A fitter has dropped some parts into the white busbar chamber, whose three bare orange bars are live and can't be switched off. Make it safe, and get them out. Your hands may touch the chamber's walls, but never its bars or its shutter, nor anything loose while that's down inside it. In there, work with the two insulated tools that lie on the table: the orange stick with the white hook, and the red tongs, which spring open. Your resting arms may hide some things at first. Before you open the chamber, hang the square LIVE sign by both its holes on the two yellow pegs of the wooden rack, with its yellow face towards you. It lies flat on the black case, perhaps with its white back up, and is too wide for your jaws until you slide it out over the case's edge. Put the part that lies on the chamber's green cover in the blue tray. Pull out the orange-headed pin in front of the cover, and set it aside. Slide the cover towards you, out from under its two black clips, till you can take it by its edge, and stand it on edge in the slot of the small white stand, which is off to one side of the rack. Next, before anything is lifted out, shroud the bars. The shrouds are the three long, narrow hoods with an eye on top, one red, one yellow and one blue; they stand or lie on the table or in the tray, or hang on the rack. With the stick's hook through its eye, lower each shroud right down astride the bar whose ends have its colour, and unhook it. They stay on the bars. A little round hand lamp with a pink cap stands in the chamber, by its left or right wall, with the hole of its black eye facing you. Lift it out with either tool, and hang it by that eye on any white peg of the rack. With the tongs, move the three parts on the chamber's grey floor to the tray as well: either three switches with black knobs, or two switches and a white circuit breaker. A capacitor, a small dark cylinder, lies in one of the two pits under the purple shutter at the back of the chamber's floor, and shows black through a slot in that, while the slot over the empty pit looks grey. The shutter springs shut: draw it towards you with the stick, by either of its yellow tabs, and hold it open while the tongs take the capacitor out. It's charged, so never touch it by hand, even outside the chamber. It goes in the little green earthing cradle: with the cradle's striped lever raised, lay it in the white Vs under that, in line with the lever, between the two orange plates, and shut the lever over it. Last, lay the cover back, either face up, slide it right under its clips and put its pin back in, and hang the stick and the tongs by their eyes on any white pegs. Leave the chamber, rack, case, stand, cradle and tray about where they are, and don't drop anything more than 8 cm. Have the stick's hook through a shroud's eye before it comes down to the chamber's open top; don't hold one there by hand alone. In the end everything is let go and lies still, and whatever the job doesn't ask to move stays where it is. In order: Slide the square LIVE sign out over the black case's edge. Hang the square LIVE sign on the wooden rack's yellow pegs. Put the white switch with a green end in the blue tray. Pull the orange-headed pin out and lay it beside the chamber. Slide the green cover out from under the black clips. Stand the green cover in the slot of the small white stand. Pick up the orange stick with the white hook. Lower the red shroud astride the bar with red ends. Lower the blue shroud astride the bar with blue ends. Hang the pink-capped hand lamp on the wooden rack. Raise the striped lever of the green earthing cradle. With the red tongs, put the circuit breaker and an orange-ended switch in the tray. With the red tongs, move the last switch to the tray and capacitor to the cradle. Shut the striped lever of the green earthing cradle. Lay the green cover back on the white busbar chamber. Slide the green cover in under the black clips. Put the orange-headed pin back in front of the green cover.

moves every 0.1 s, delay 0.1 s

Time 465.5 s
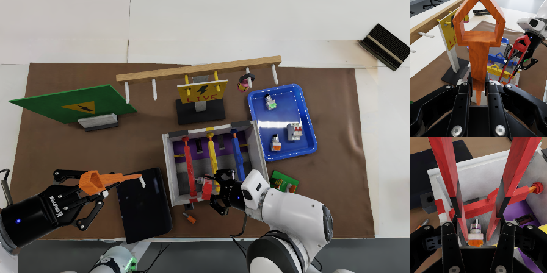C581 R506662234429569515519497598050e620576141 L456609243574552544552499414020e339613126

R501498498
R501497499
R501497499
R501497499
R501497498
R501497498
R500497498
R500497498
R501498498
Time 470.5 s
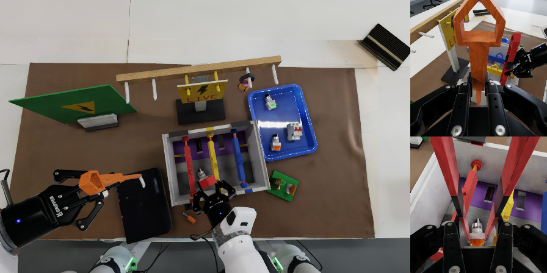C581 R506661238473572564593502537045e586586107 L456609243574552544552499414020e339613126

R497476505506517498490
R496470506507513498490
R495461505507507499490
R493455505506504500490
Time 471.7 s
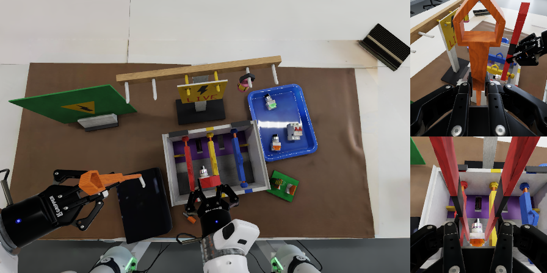C581 R507640240486572568598501520045e580593097 L456609243574552544552499414020e339613126

R505422506505500499490
R515424514505501499490
R536444529505503499490
R552463543505504499490
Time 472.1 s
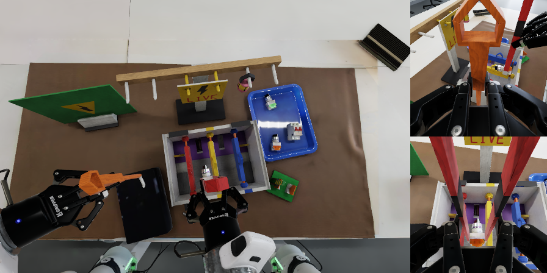C581 R510623241487571569598501518045e582592097 L456609243574552544552499414020e339613126

R563478553504503498490
R567487558503502498490
R566491560503501499490
R564492562503500500490
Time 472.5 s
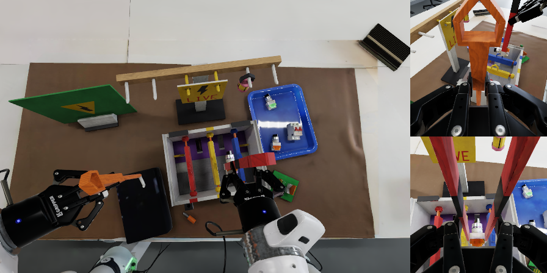C581 R531617254493571570599499511045e582590101 L456609243574552544552499414020e339613126

R563493563503500500490
R562493564503499500490
R562496564503499500490
R562498565503500500490
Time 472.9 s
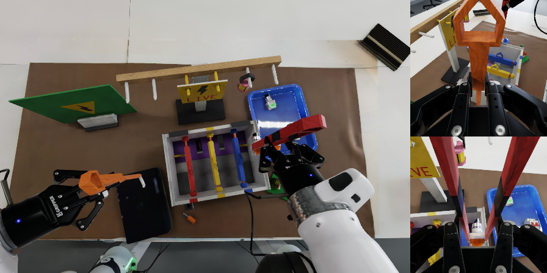C581 R553617269495571571600499507045e585585110 L456609243574552544552499414020e339613126

R558513563503500500490
R553525561503500500490
R541545553503500500490
R532562545503500499490
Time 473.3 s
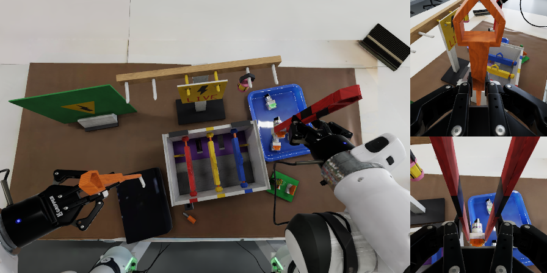C581 R575625286498571571600500503045e590579124 L456609243574552544552499414020e339613126

R522573535504500499490
R515578529504500499490
R506573521504500500490
R500566516503500501490
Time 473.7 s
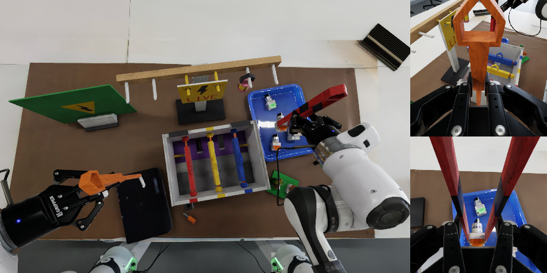C581 R583646293501571571600498501045e592577136 L456609243574552544552499414020e339613126

R495552513503499502490
R492541511504498502490
R490527510504498502490
R489519509505497503490
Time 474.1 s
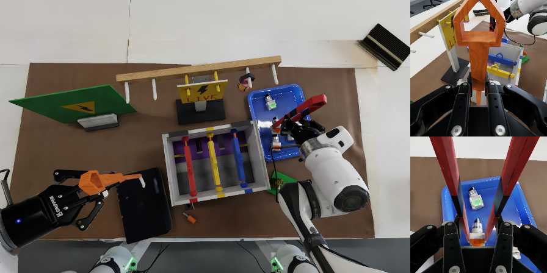C581 R585666294503572570600496500045e593578146 L456609243574552544552499414020e339613126

R488510509505497503490
R487505509505497503490
R486501508504497504490
R486496508504497504490
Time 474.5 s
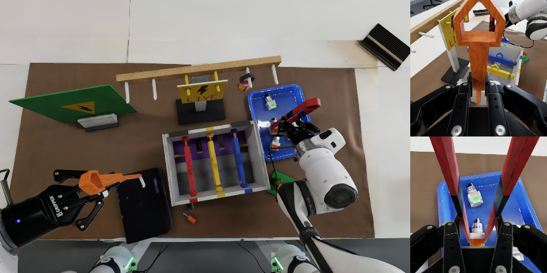C581 R586671294504571570600496499045e591578150 L456609243574552544552499414020e339613126

R486493507504497504490
R486492507504497504490
R486492507504497504490
R486492507504497504490
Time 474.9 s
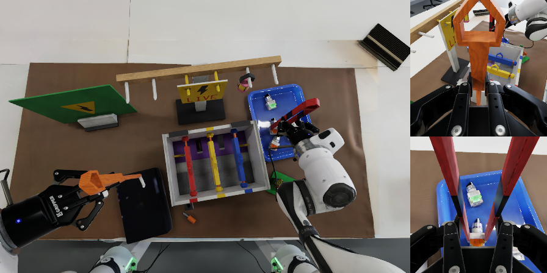C581 R586671294504571570600496499045e591579151 L456609243574552544552499414020e339613126

R487493507504497504490
R491495506503497503490
R495497504
R498498503
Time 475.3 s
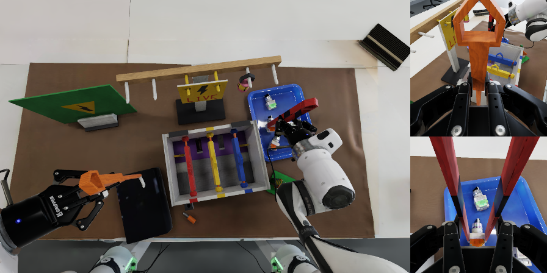C581 R582670296499569573600499502045e593578151 L456609243574552544552499414020e339613126

R500498502
R500498502
R500498501
hold
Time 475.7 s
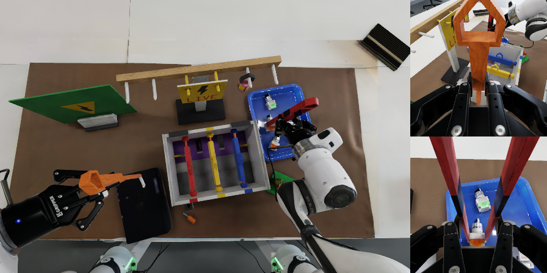C581 R582669296498568573600500502045e594578152 L456609243574552544552499414020e339613126

hold
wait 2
R501503499
R501505499
R502507499
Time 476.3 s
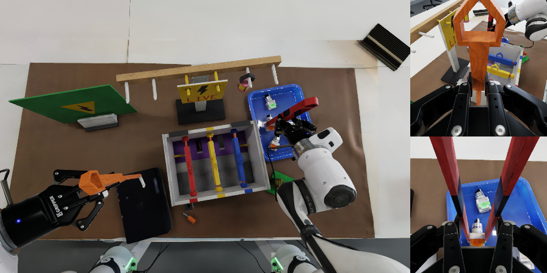C581 R582670296498568573600500503045e594578152 L456609243574552544552499414020e339613126

R502507500
R502507500
R501507500
R501507499
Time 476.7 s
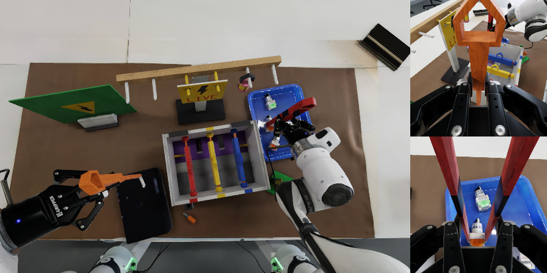C581 R582672296499569572600499503045e593579154 L456609243574552544552499414020e339613126

R501508499
R502508499
R502509498
R502508497
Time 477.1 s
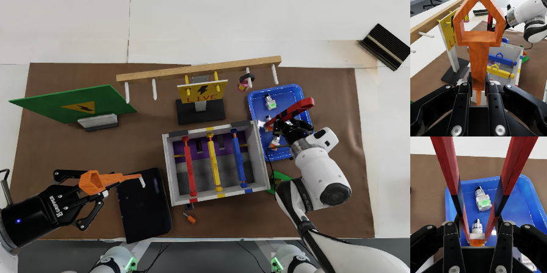C581 R582673297498568573600499504045e593579155 L456609243574552544552499414020e339613126

R500500500500500500490
R500500500
hold
hold
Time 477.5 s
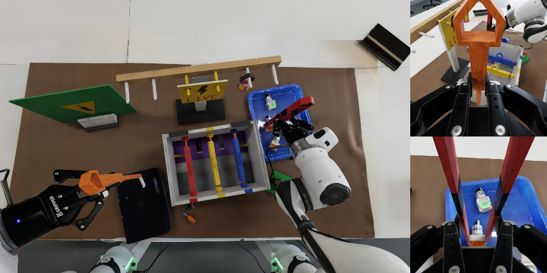C581 R581673297498568574600499504045e593579156 L456609243574552544552499414020e339613126

hold
R501500500500501501514
hold
hold
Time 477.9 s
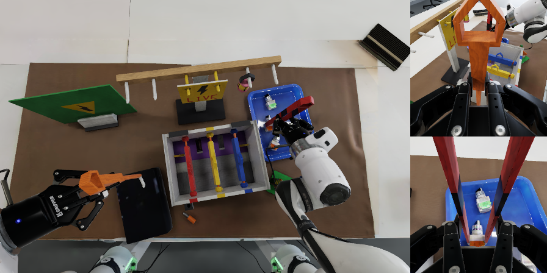C581 R581673297498568574600499504047e593579156 L456609243574552544552499414020e339613126

hold
R501501499500500500490
R500502499500500500490
R500502498499500500491
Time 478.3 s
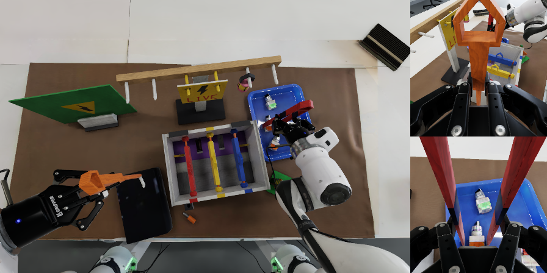C581 R582673298498567574600499504054e593579156 L456609243574552544552499414020e339613126

R500502498
R500502498
R499502498
R499502498
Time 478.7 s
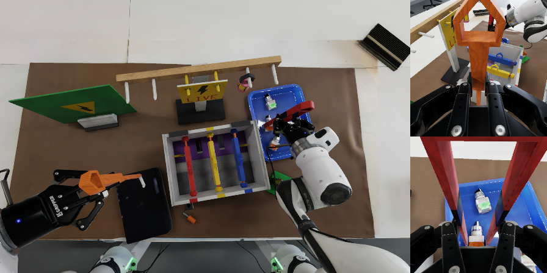C581 R582673298498568574600499504050e593579156 L456609243574552544552499414020e339613126

R499502498
R499502499
R499502499
R499502499
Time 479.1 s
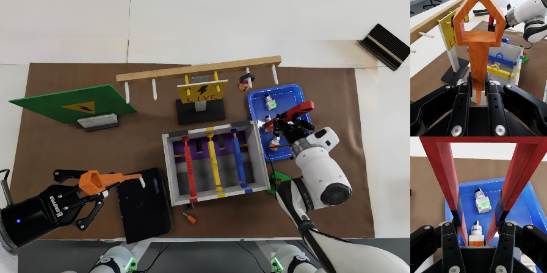C581 R582673298498568573600499503050e593579155 L456609243574552544552499414020e338613128

R499502499
R499502499
R499502499
R499502499
R499502499
R499502499
R499502499
R499491499 L512502508501505499490
R499481499 L523503517502510498490
R499468500501500500495 L543506532504519496490
R499456503502499500495 L559508545506525494490
R499443505503499500495 L561517547506525494490
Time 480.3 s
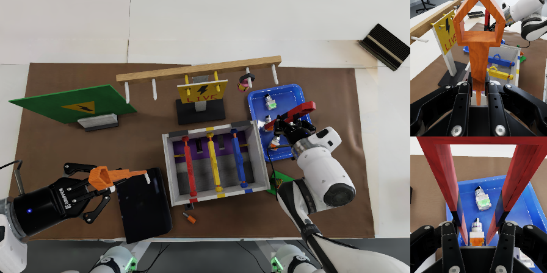C581 R582670296498570572600499503048e595578152 L461611247579549537543500410020e338614136

R498433506503499500500 L557524543506522495490
R490419500504499500500 L539529531506515497490
R484407494505499500500 L521531521506509498490
R478395484506500499500 L505531512506503500490
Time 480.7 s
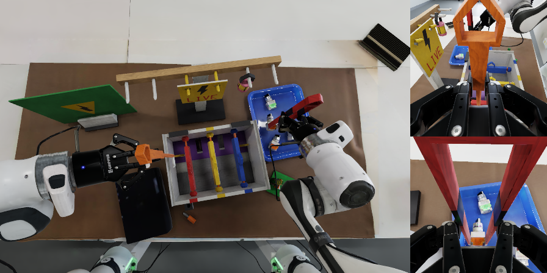C581 R579656297496572569600501505045e597577145 L479622258588543520521502402020e340617162

R476387476507501498500 L497531507505501500490e497505500
R474386470507501498500 L495532503505500500490
R473388467507500499500 L497534500505500500490
R466398463506500500500 L497532501505500500490
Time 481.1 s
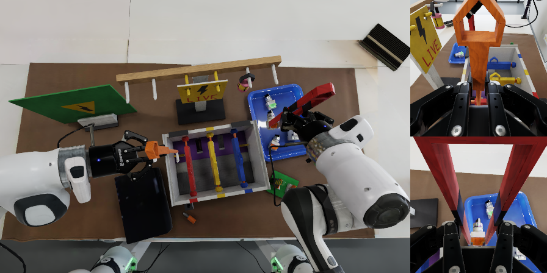C581 R571634292497572570600499506045e595577134 L479631260588543520520504402020e340618165

R460406459506499501500 L497530502506500501490
R449425453506499501500 L496525505506500501490
R441441447506499502500 L496521508506500500490
R435463443505499502500 L497516510506500500490
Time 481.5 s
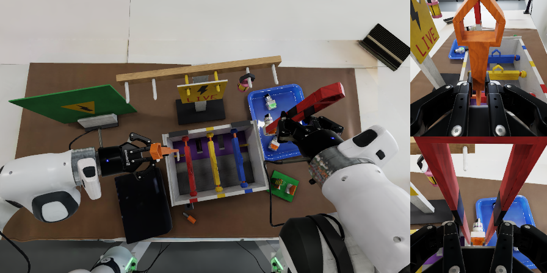C581 R556613280496571570600497509045e592579122 L478641261587543521521507402020e339620166

R433478440505499502500 L498513511506500500490
R434488440505500502500 L500510509506500500490
R436494440506500503500 L501508508506500500490
R439497441506500503500 L501504506505500500490
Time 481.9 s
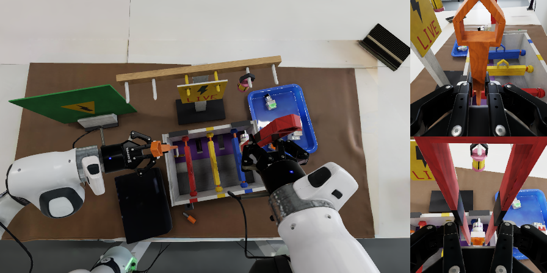C581 R533614264493572569599497513045e589582114 L477645264587543523521510403020e339621167

R440498441507500502500 L501501504504500500490
R442498442507500502500 L501499503504500500490
R443499443507501502500 L501499503503501500490
R457507455507501502500 L501499503503501500490
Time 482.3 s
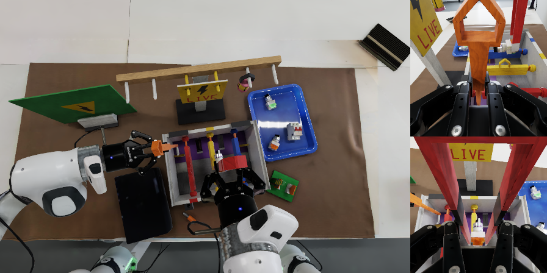C581 R515619250491572569599497516045e587585108 L477646264587543524521510403020e339621167

R470514467506502503500 L501499502503501500490
R487517482506502503500 L500499503
R498517493507503503500 L500499502
R503510499508502504500 L500499502
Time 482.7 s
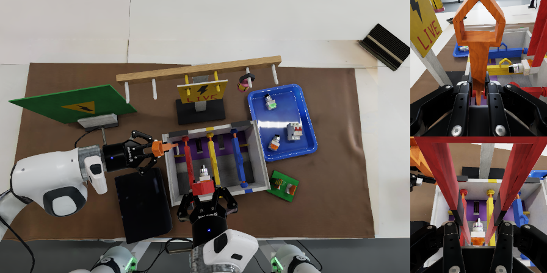C581 R505631239491573567598496517045e585587103 L477646265587543524521513403020e339621167

R503504501508502504500 L500499501
R502496501509502504500
R501491500509502504500 L500498501
R500485500509502504500 L500498501
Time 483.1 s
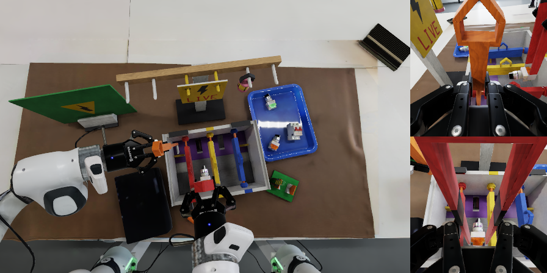C581 R505638239491574567598496517045e584588103 L477646265587543524521513403020e340621168

R500481501508503504500
R500478501508503504500
R500477501509503504500
R500477501509502504500
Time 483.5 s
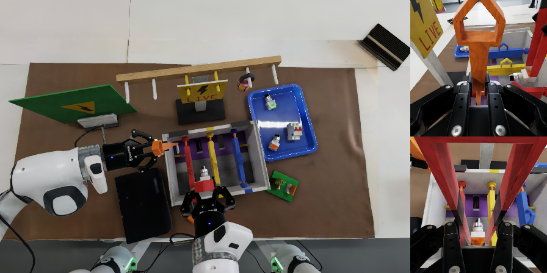C581 R505639239491574567599496517045e584588103 L477646265587543525521513403020e340621168

R500477501509502503500
R502479501508502502500
R503482500507502500500
R502485498506501499500
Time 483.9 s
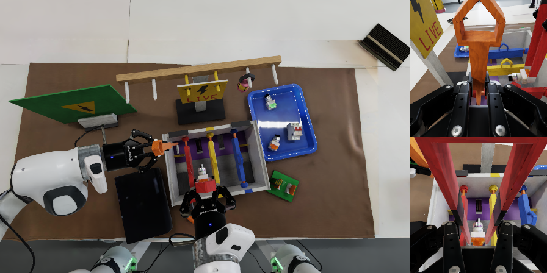C581 R505637240489571569599500515045e583589101 L477646265587543525521513403020e340621168

R501489498505500499500
R500493498503500499500
R500497499
hold
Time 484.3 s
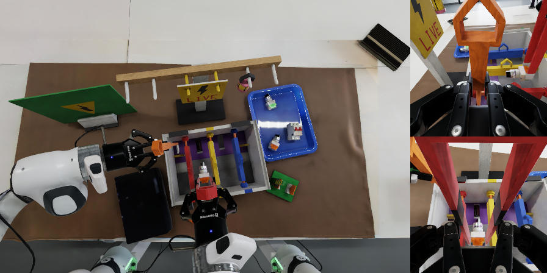C581 R506634239491568573599498514045e582592098 L477646265587542525521513403020e339621168

hold
R499501501
R498501501
R497501500
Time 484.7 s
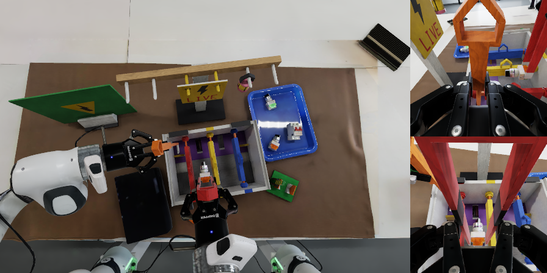C581 R506633240491567573599498514045e582592097 L477646265587542524521513403020e339622168

R497501500
R497501500
R497501500
R497501500
R497501500
R497501500
R497501500
R497501500
R497500500
R498500500
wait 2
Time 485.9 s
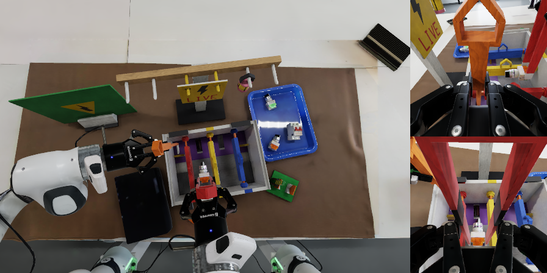C581 R505634240491568573599498515045e582591098 L477646265587542524521513403020e339622168

hold
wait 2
L499503501
L499506501
L500508502501499499490
